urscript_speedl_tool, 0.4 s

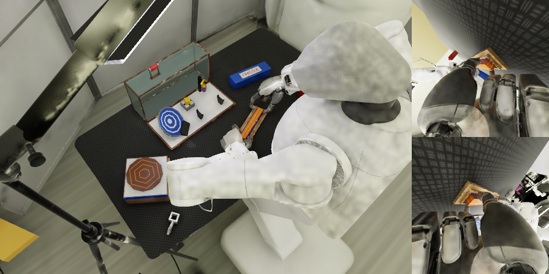R 241 1016 755, -23 86 -45, 85 -4 -52, 38, tips -43 -74 200, -39 -119 200, -18 -77 99, 1 -78 93, 19 -85 82. L 159 1016 618, 46 76 46, -77 9 63, 38, tips -49 75 198, -48 121 199, -21 74 101, -1 77 95, 18 83 84. Camera 1043, 0 86 52, 100 0 0

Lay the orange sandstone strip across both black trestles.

speedl(in_tool([0.001, 0.000, 0.001, 0.00, 0.00, 0.00]), a=5) # right
rq_move(158) # right
set_thumb([0.000, 0.000, 0.000]) # right
set_index([0.000, 0.000, 0.000]) # right
set_middle([0.000, 0.000, 0.000]) # right
set_ring([0.000, 0.000, 0.000]) # right
set_little([0.000, 0.000, 0.000]) # right
speedl(in_tool([0.002, 0.003, 0.000, 0.00, 0.00, 0.00]), a=5) # left
rq_move(158) # left
set_thumb([0.000, 0.000, 0.000]) # left
set_index([0.000, 0.000, 0.000]) # left
set_middle([0.000, 0.000, 0.000]) # left
set_ring([0.000, 0.000, 0.000]) # left
set_little([0.000, 0.000, 0.000]) # left
